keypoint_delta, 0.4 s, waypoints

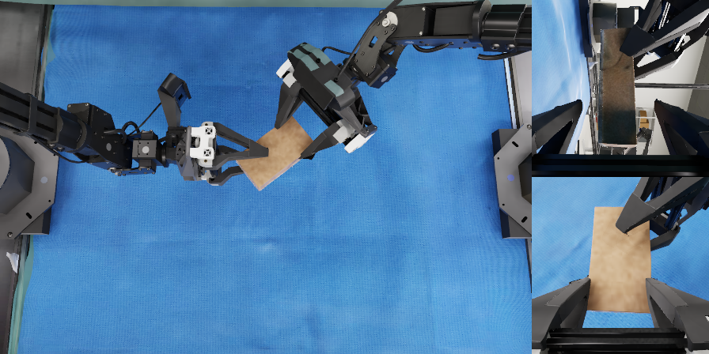R 38 658 200, -57 65 -49, -65 0 76, 46. L -9 669 176, 100 3 -1, 3 -100 0, 68. Camera 811, 0 98 21, 100 0 0

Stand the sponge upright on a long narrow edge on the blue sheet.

R500500500492500509507500492 L501498499499494500500503499
